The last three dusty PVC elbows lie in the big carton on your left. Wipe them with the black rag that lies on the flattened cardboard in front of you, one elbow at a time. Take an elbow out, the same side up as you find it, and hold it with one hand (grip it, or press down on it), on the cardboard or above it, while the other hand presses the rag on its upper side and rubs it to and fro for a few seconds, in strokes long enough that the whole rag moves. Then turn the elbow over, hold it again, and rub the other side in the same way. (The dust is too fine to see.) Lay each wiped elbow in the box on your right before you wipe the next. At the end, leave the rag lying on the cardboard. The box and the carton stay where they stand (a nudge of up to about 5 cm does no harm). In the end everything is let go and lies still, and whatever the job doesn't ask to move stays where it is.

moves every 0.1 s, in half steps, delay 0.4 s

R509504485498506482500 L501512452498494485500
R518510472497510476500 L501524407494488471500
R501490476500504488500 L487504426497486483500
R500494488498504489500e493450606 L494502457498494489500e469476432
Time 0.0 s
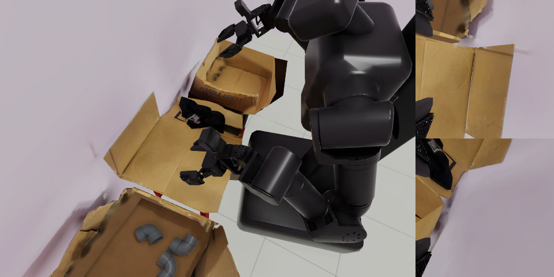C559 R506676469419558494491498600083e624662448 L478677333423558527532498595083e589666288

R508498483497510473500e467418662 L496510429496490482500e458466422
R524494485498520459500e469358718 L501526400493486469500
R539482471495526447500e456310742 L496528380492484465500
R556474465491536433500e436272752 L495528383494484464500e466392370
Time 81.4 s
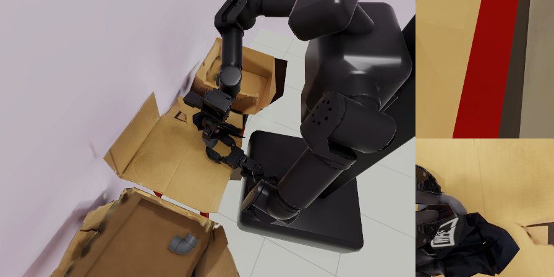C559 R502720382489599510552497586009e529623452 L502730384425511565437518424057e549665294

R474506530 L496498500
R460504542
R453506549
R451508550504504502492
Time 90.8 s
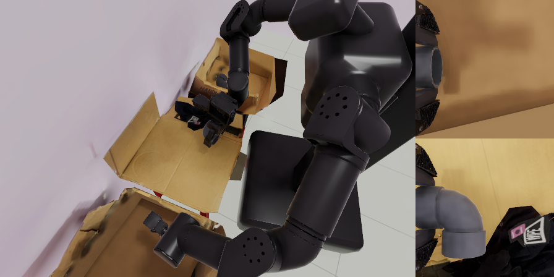C559 R506727383488599502562506578058e535631456 L468752279486599510556500583058e532630260

hold
hold
hold
hold
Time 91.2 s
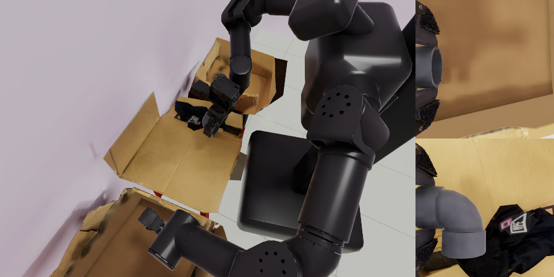C559 R506714386487599501562507578058e536625463 L468737278485598510556500583058e535621253

R507470552500496500490 L507450522500506500490
R515442604500490500490 L513402544500512500490
R514430628501490502490 L503376557502514503490
R517428621498488501490 L504376559502516503490
R526442621498488501490 L511400571501524506490
R534454623499490503490 L514422586500532512490
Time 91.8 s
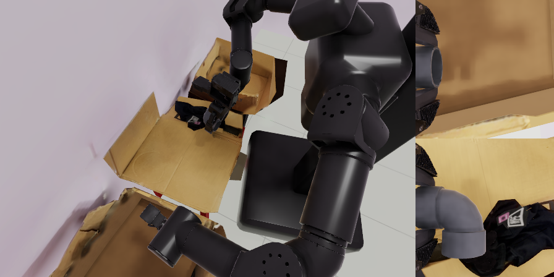C559 R507710393488599501560507579058e540622469 L471732281487599510558500581058e536619252

R553478623501492502490 L528462610502546518490
R561492624500494500490 L531488625505556523490
R570500624499494498490 L544508635504562521490
R568500627 L546514638502562522490
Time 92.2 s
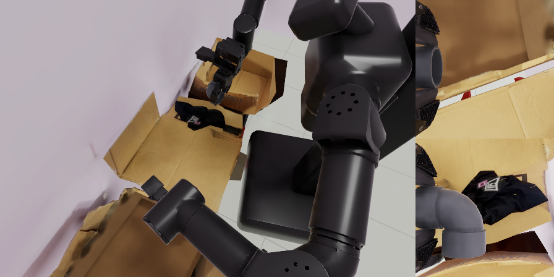C559 R512698419488599500554507584058e560608490 L473710294485598512569501572058e537611249

R568506627500498500490 L547514643499562522490
R564510625502496499490 L549516642497560521490
R559536617 L547514643494558520490
R553560608 L546512641492556521490
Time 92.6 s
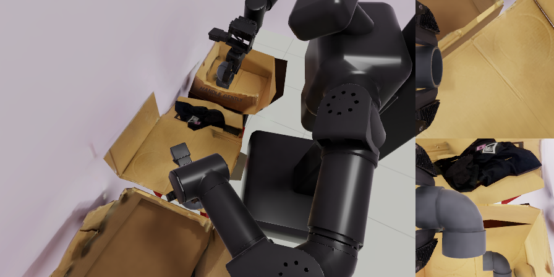C559 R527696448487599499549507587058e593601500 L480708322475594522592516535058e535615252

R560590597e521482496 L544514638488554519490
R559606591e498486501 L544516635486552516490
R560612588 L539526627486548504490
R558610589 L534538615484542493490
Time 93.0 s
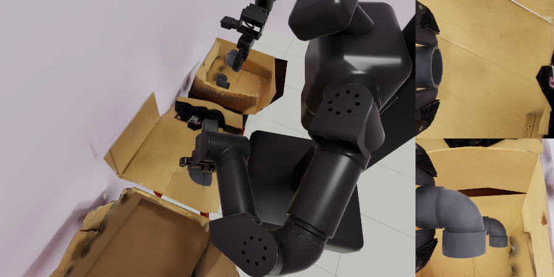C559 R538702471486599499546507588058e611599499 L488711351471591529595532494058e524623264

R553616578 L525550605484536482490
R547622567 L525556600482532471490
R536622543 L518560593478528469490
R531620530 L519560594478526469490
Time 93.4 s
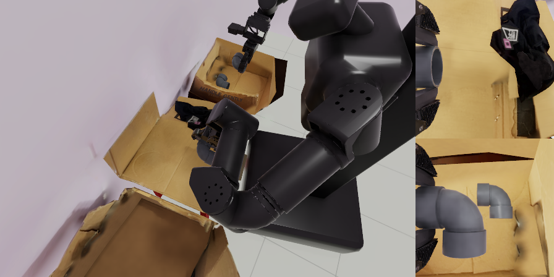C559 R546721487486599499546508588058e611598499 L497715373477593529587533463058e511628284

R522582517 L508546559486516481490
R519544512 L499532524496506493490
R509520506500500500508 L497524502
R506512501 L503518501
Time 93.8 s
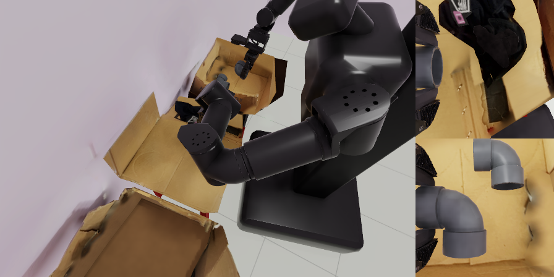C559 R551747498486599498547508588058e600606500 L504729396508598516579504439058e503626311

R508506502501500497514 L501510502500500500514
R507504500501500497514 L501504502500500500511
R504472500500500500516 L500486500500500500520
R503440501500500500510 L497472499500500500515
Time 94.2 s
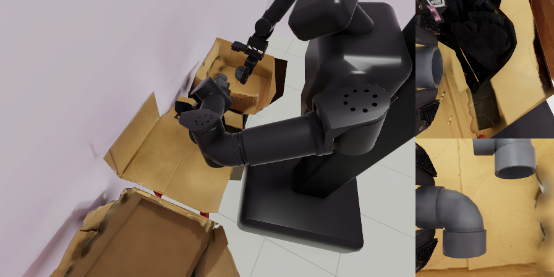C559 R553753499487599499547508588058e595610499 L504733399511598514578500437058e504627320

R493414493 L492442495500498500510e491482478
R483404477 L488420489500494500505e487474468
R466398446499498503491 L495432484506468501500
R451394418499498503491 L502452477506444501500
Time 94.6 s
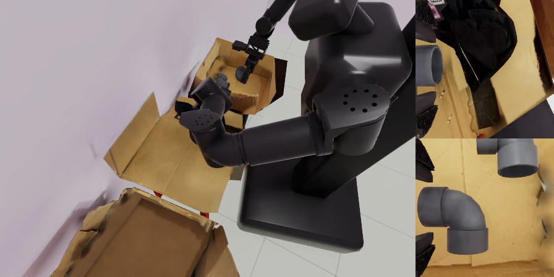C559 R555749499488599499547506588073e598609500 L504733398511598513578500437072e503627320

R441390402497496502485 L520476468507428496500
R444390407497498502489e509472499 L525484472511420495500
R446396409499498503486e498478501 L530492469520418497500
R452402408501496502490 L531494471526422500500
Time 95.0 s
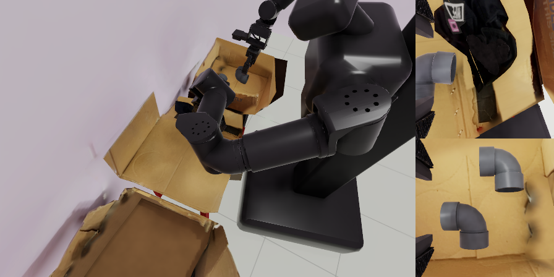C559 R550727491489599500548505588071e609600499 L502719394506598516590502456080e505628312

R445426397499496503489 L521492461538414507500e623592390
R434446390499498503493 L522496448548402513500e659586346
R434474376498498501493 L525502437559398519500e694560308
R431490371499498503495 L530510427561406523500e706522312
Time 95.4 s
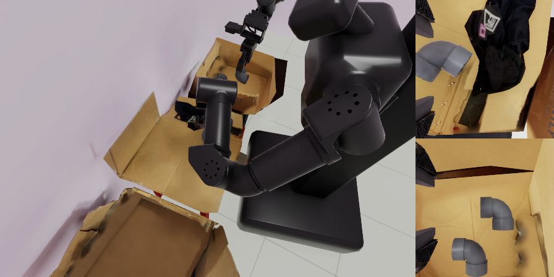C559 R540706472489599499548506588056e608597500 L505717390495596527600505500080e518645301

R433498367498498501494 L535520438559430529500e681490356
R436500368497498499495 L531524462552450531500e650484411
R464502423e432552479 L535520476537472522500e601490454
R459508434e436556469 L531536485537486529500e579504486
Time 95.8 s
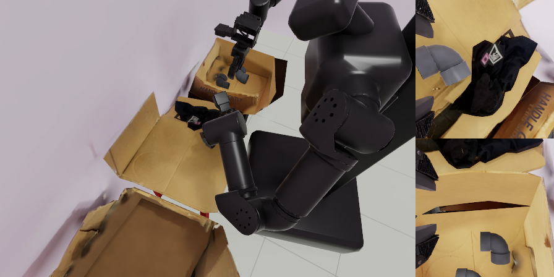C559 R528699452488599500548506588048e597602500 L505716385467583546587508549080e537654282

R442516411503502498500 L504542495539488537500
R458510429 L514544496526494526500
R454526453503502498500 L511544503525500529500
R466526479 L500526507521500527500
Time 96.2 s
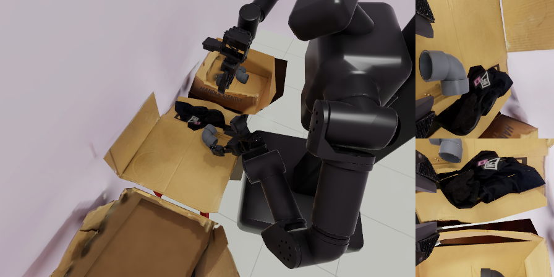C559 R516699430487599499547507588043e576614496 L507718379437555554566502575080e563654266

R452532461503502498500 L498542501518500524500
R464524480e450500470 L499524506520502525500
R449538468505504497500e433502450 L498520501508500514500
R426558464511506495500 L498508501
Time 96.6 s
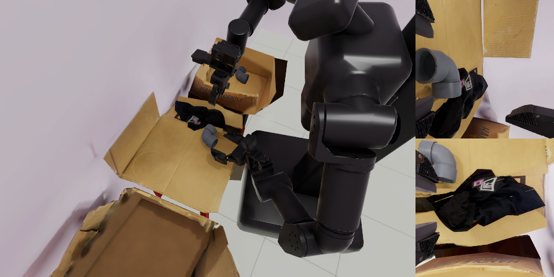C559 R506703416489599501547505588043e559623486 L507725379425524561563501578080e572661275

R413570451511506495500
R412570458510508494500
R447542479507506496500
R482514502e483494480
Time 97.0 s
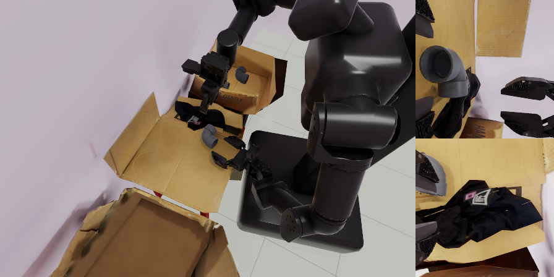C559 R497709410490599504549501587043e550625478 L507729380423511563564501577080e574666284

R500504507
hold
hold
hold
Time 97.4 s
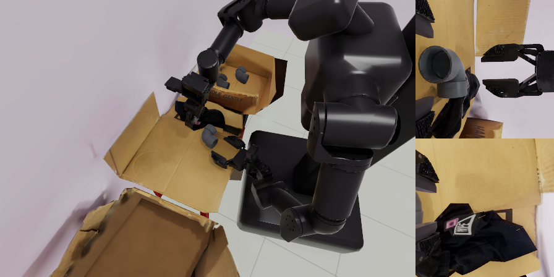C559 R484719402494599509553495585043e537629462 L507729380423510563563501577080e574666285

R485540507 L486502508500498500500
R472578515500504500500 L472506515
R483578522503506498500 L468506517500496500487
R493560519 L472508513500496500487
R497538507502500499495 L486506508500498500460
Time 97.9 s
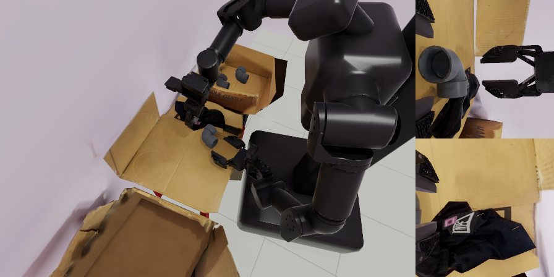C559 R482721402493599509552496585043e537629460 L506729381423510563563501578080e573667286

R501528506502500499495 L496502500500500500461
R503516501499500498483 L500500500500500500460
R503506501499500498485 L502500499500500500460
R502502499500500500476 L502500499500500500460
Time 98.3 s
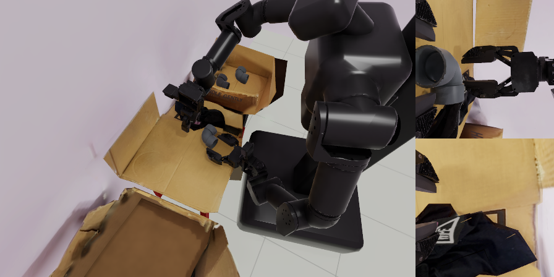C559 R479734405494599510554495584042e536632456 L501730384421510561561501579063e572668289

R502502499500500500482 L502500499500500500460
R502502496498500501474
R504504500500500500479
R508506505501500497487
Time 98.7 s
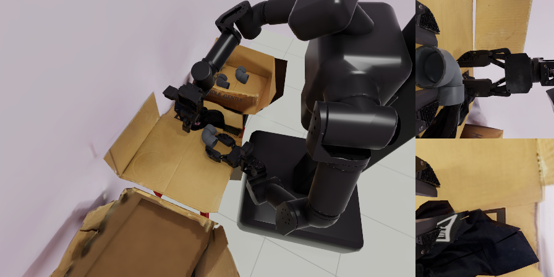C559 R479735406494599511554494584026e536633455 L501730383421510561561501579058e572668290

R508506509501502497492
R510486513497502502492
R513468518493500504492
R512452516490500506492
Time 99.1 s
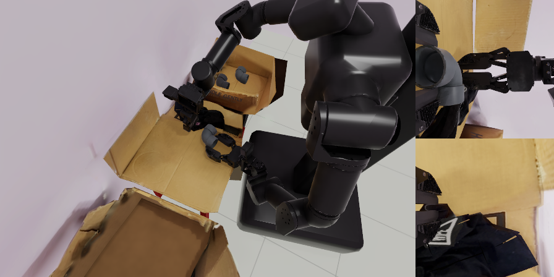C559 R479734404493599509554496584009e536633456 L501730383421510561561501579058e572668290

R510442515486500508492
R513440525484498508492
R516440530484498508492
R508462516490500506492
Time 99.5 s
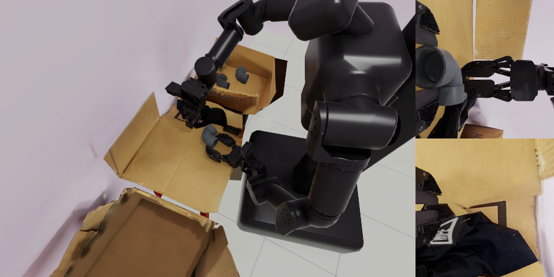C559 R482730408492599506555500584009e540631464 L501730383421510561561501579058e572668290

R499482498
R495492492
R492494495
R493494497
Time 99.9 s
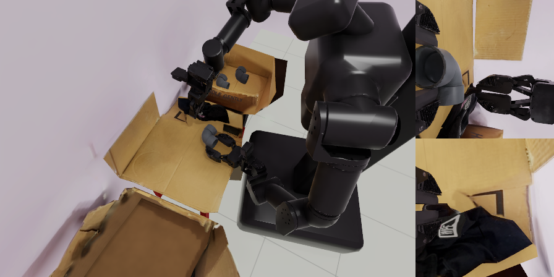C559 R485722414488599498555508583009e546627474 L501730383421510561561501579058e572668290

R493494497
R496496498
R496496498
R497498499
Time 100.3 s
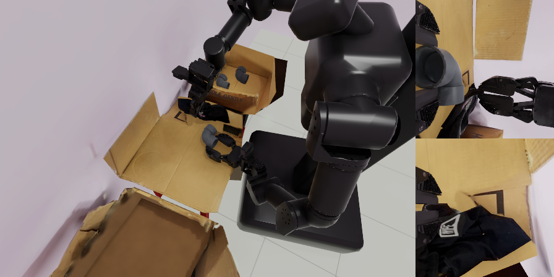C559 R485721414487599497554510583009e547626476 L501730383421510561561501579058e572668290

hold
hold
hold
R546484495500496500492
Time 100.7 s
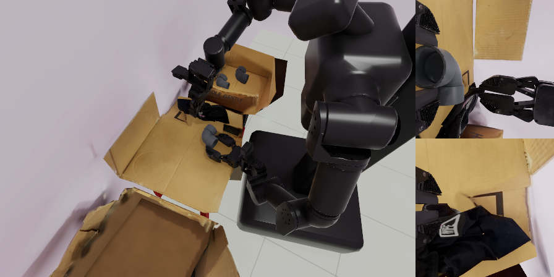C559 R485720413487599496554510583009e548626476 L501730383421510561561501579058e572668290

R593470491500494500492
R613470477501492497492
R608474465500492496492
R568480439502494496492
R539490419507498496492
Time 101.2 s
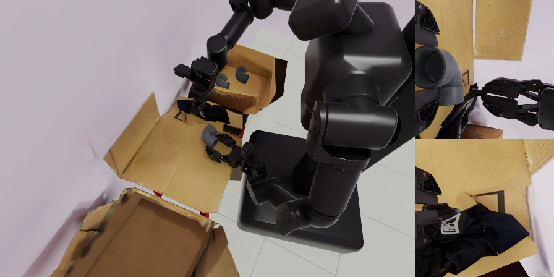C559 R492717414486599497553511584009e550626478 L501730383421510561561501579058e572668290

R517492400505498497492e444540429
R512496398507498496492
R501508412510500496492
R496520425510500496492
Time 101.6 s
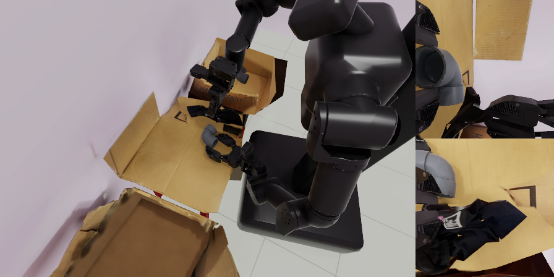C559 R506712403488599499551507586009e551628477 L501730383421510561561501579058e572668290

R492538453511500495492e454498430
R486550474511500498492e460490440
R485542495507500500492
R495532503
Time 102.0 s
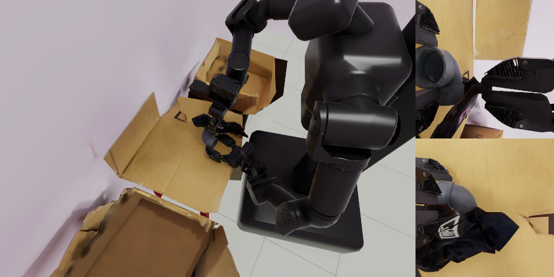C559 R506712384490599504551501586009e541633462 L501730383421510561561501579058e572668290

R490516511
R485508517e484472501
R469504529e481462507
R453504541
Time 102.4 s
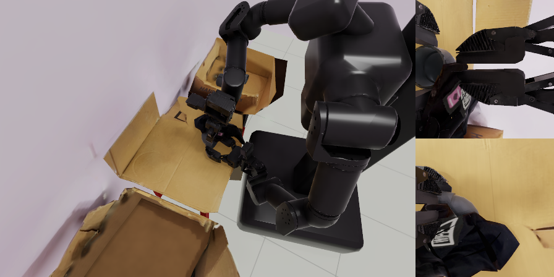C559 R504720381491599508551497586009e535632454 L501730383421510561561501579058e572668290

R483506522
R520506494
R542508473
R555510463e490502473
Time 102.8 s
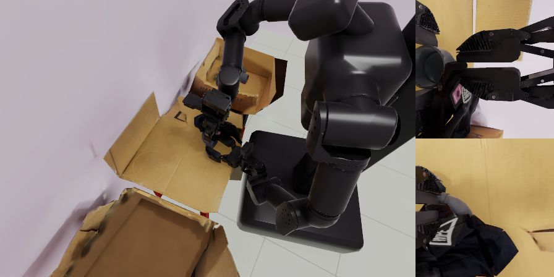C559 R500720383492599507549498587009e533629454 L501730383421510561561501579058e572668290

R558508464e487500472
R559506466
R523506495
R488506519
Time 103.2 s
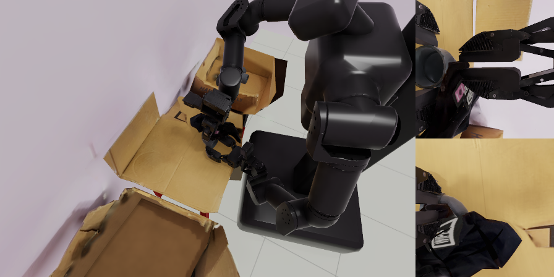C559 R502720382490599509552498585009e533629453 L501730383421510561561501579058e572668290

R466506536
R454506543e493472516
R453506546e492472514
R449506551506502501491
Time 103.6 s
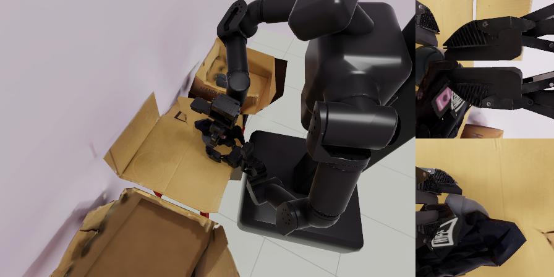C559 R508720377491599508550498587009e531629450 L501730383421510561561501579058e572668290

R488506522
R518506496
R541508475
R555508463
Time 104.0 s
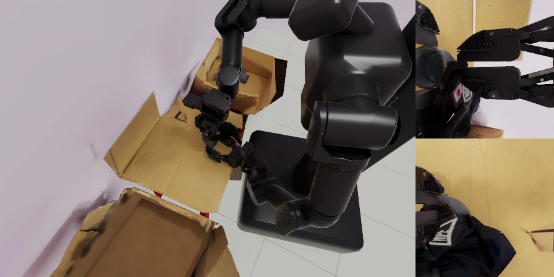C559 R501720382492599507549498587009e530625453 L501730383421510561561501579058e572668290

R559508463
R559508466
R522506493
R488506519e496484509
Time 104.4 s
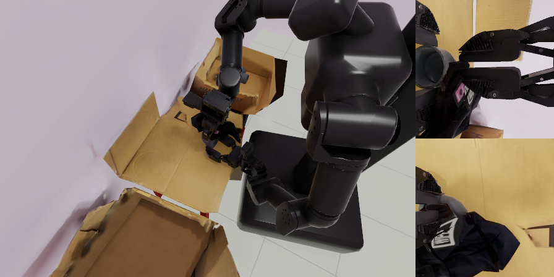C559 R503720381490599509551497586009e530625451 L501730383421510561561501579058e572668290

R467506535e496476517
R453504546
R455506545
R453506546
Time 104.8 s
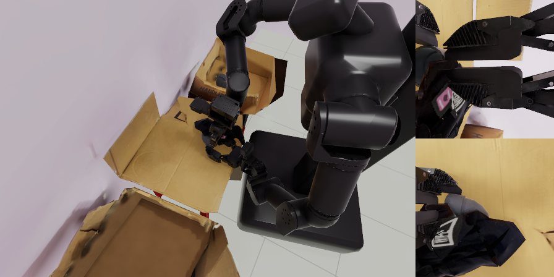C559 R508720377491599508550497587009e530626449 L501730383421510561561501579058e572668290

R486506518
R517506497
R541508475
R556508465
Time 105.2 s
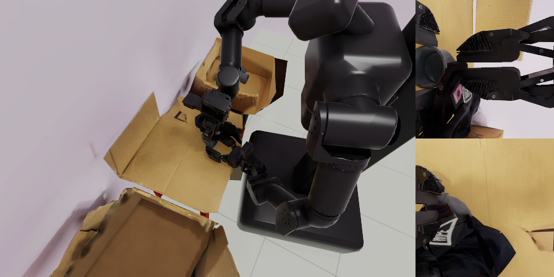C559 R501720382492599508549497587009e529623452 L501730383421510561561501579058e572668290

R558508464
R559508466
R524506492
R490506518
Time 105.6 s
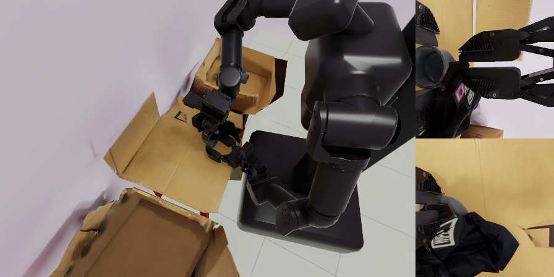C559 R503720381490599509551497586009e529624451 L501730383421510561561501579058e572668290

R467506535
R454506543
R453506546
R451506547
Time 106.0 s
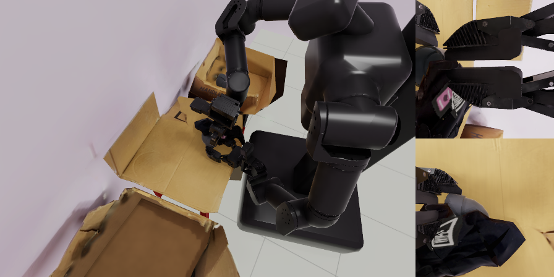C559 R508720377491599508550497587009e529625449 L501730383421510561561501579058e572668290

R485506521
R517506497
R542508476
R554508466
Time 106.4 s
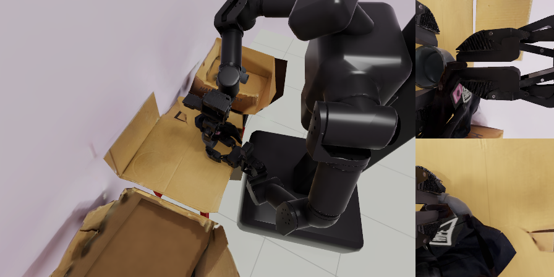C559 R501720382492599508549497587009e529623452 L501730383421510561561501579058e572668290

R540498477
R525486491
R515478535
R515476573
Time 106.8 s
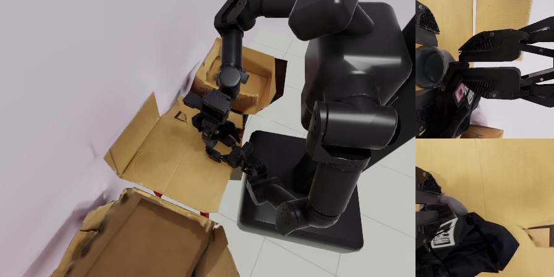C559 R502720382490599509551497586009e529623452 L501730383421510561561501579058e572668290

R515478596
R516476594
R499468600496500500491e547446591
R486460603493500500491
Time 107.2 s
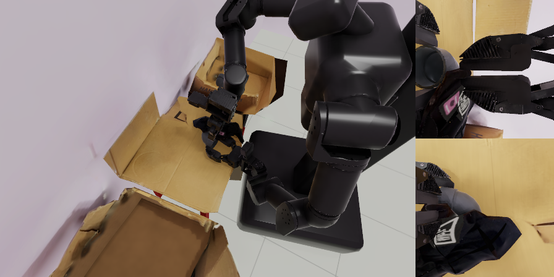C559 R506717384491599509551497586009e531622455 L501730383421510561561501579058e572668290

R475454607494500501491 L500490500
R474454606493500500491 L500478500
R484472562 L501486497
R488490522e518502514
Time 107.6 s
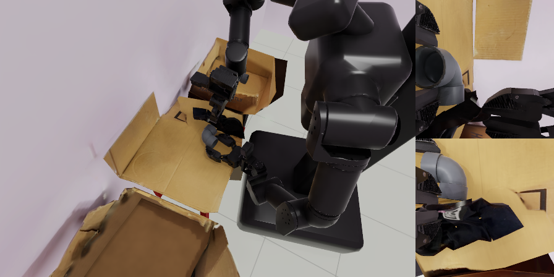C559 R508711404492599507551498586009e539613473 L501730383421510561561501579058e572668289

Re507510503 L501504497
R504504502
R504502502
R504502502
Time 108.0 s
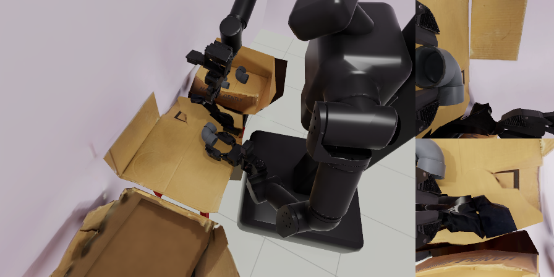C559 R503704420491600503551502586009e550605486 L501726384421509561561500579058e572667287

R504502502
hold
hold
hold
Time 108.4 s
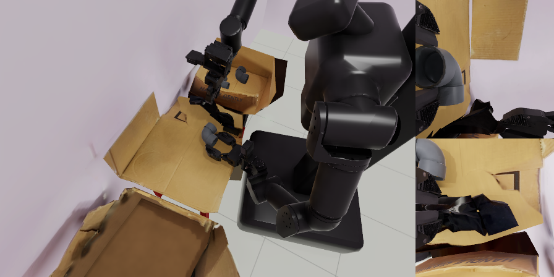C559 R504704420492600503551502586009e551606486 L501727383421510561561501579058e572667287

hold
hold
hold
hold
